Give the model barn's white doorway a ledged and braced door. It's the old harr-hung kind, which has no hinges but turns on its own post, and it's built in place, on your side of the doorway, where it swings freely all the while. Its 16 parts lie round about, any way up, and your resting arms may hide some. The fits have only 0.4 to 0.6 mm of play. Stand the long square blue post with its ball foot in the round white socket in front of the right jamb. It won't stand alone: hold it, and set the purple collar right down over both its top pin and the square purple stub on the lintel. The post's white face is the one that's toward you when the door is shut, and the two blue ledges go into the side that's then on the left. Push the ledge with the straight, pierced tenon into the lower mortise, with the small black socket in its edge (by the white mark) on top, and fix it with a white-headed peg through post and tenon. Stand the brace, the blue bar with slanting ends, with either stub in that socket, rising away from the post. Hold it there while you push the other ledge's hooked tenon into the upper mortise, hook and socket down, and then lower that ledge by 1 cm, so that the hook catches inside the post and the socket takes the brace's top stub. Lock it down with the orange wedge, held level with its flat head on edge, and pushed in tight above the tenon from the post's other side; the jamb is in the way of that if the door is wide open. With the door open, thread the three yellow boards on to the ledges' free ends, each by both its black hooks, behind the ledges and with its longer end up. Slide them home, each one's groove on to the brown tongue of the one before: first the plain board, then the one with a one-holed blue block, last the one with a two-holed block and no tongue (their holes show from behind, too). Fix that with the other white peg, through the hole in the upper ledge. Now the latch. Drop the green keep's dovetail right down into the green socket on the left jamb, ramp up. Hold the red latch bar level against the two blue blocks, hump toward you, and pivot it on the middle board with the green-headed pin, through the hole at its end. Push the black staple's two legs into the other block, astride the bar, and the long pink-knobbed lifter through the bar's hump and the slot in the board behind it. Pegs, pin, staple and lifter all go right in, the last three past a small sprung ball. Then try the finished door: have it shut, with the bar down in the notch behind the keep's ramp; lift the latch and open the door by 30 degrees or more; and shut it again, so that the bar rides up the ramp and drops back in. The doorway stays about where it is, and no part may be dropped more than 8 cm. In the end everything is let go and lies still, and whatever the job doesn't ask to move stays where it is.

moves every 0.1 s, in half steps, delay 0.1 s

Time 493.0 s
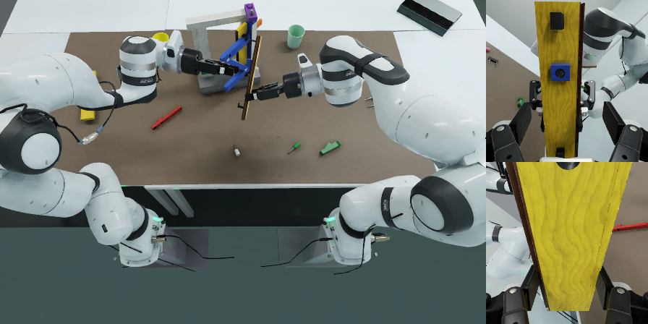C567 R498685387404526493513568572057e599620289 L495671398597504476485431429080e380621315

L542514504
L539510505504496502500
L536508506504496500500
L532506507506496500500
L531506509506496500500
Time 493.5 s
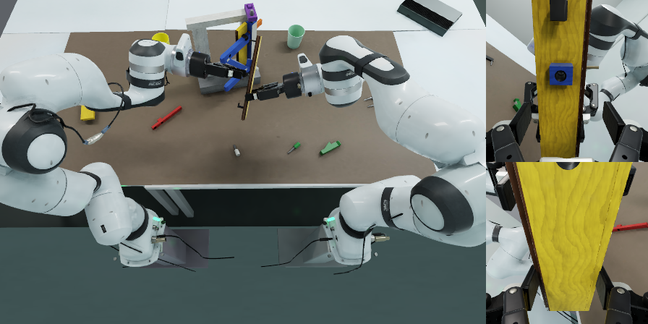C567 R498685387404526493513568572057e599620289 L500672396597503475485430431080e383621316

L529506508508496501500
L531506509508496501500
L531506509508496501500
L526506511506496500500
L522506514506496500500
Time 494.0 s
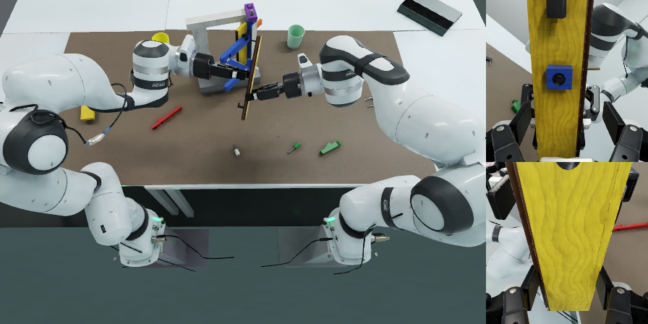C567 R498685387404526493513568572057e599620289 L502672395597503476485430431080e383620316

L518506514508496501500
L516506513508496501500
L516506513508496501500
L516506513508496501500
L515506511506498500500
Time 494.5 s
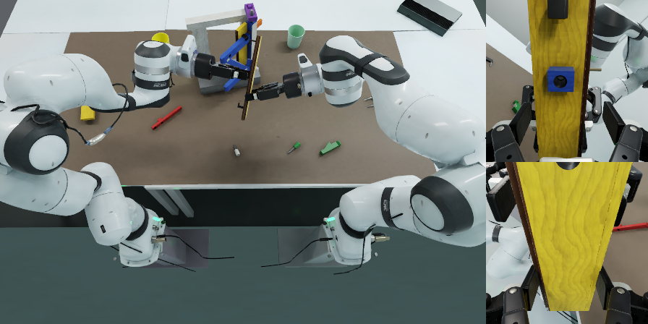C567 R498685387404526493513568572057e599620289 L503672396597504477486431429080e384620317

L510504508
L504504506
hold
hold
L496496498
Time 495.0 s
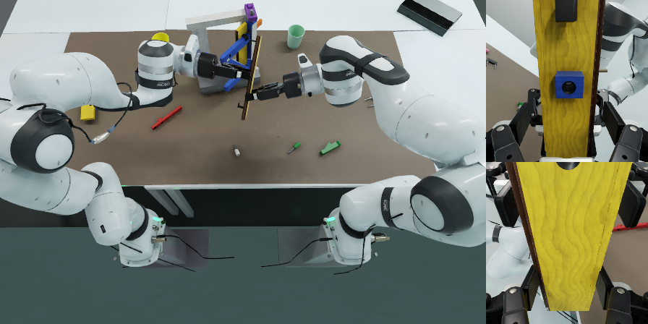C567 R498685387404526493513568572057e599620289 L505673397597505477487432428080e386620317

L497496497
L497496497
L497496497
L497496497
L497496497
L497496497
L497496497
L497496497498500499460
L497496497498500499460
L497498497500500500460
L497498497500500500460
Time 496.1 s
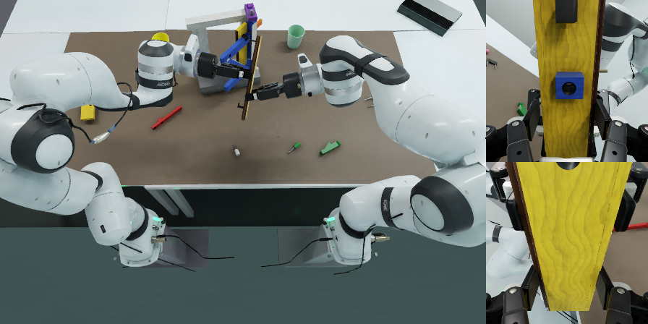C567 R498685387404527493513568572057e599620289 L505673397597504477486432428057e386620317

L496500498500500500460
L496500498500500500460
L496500498500500500460
hold
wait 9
R498500499500500500514
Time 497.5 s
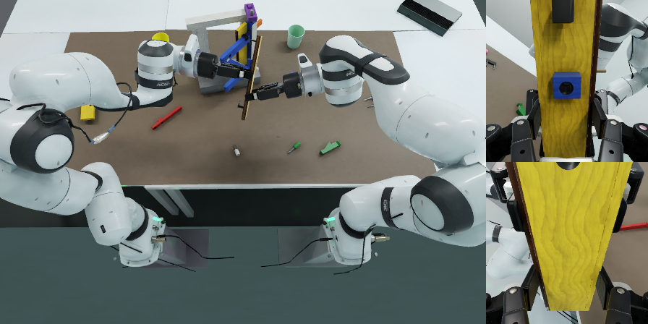C567 R498685387404526493513568572057e599620289 L505672397597504477486432428057e386620317

R500500500500500500511
R500500500500500500511
R502502501500500500506
R501504503
R501504503 L503500497
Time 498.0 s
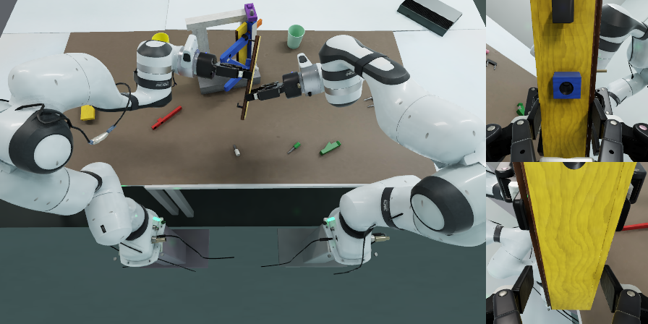C567 R497685387404526492513568572069e599620289 L505672397597504477486432428057e386620317

R503504503 L503500497
R503504503 L503500497
R503504503 L503500497
R501504503 L503500497
R501504503 L503500497
R501504503 L503500497
R503504503
R501504503
R501502503
R502502501
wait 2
R524494504
R548488505
R568482504
R576474499
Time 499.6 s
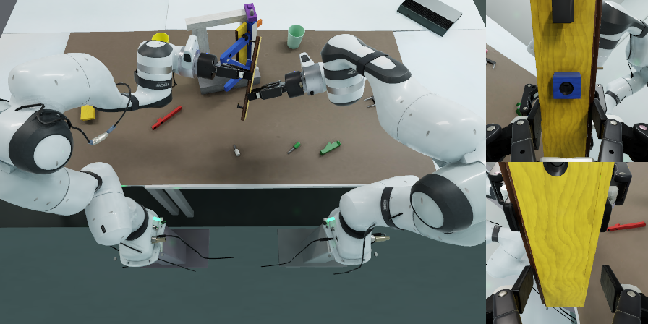C567 R502686389404527493514568572069e599620289 L505673397597504477486432428057e386620317

R579468492
R578464485
R554470479
R532478474
R541494480497504492500
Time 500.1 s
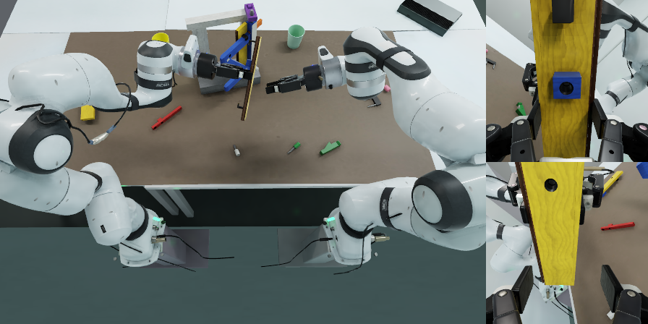C567 R514682392404526493513568573069e600621287 L505672397597504477486432428057e386620317

R561506489494506484500
R585510498491512481500
R571502497493510486500
R571500497493512486500
R573504496494510482500
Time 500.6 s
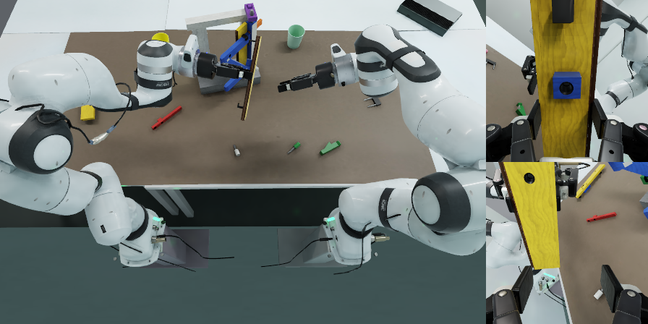C567 R526685395406535497524568570069e600621285 L505672397597504477486432428057e386620317

R583510498491512479500
R565502495494510484500
R567500500494510484500
R571502501494510482500
R581504508493512480500
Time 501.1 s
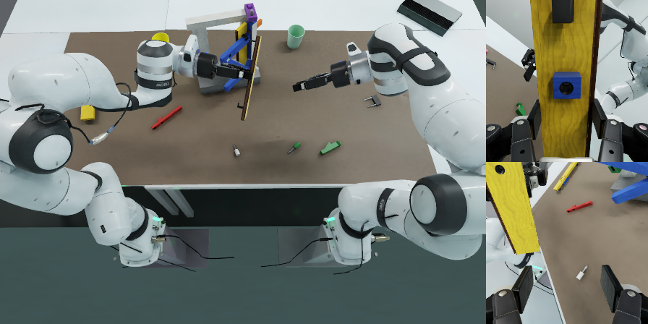C567 R540689398411546502536566565069e599622283 L505672397597504477486432428057e386620317

R563496505494510484500
R565496505494510484500
R569500507492510482500
R579504509491512479500
R562500508494510484500
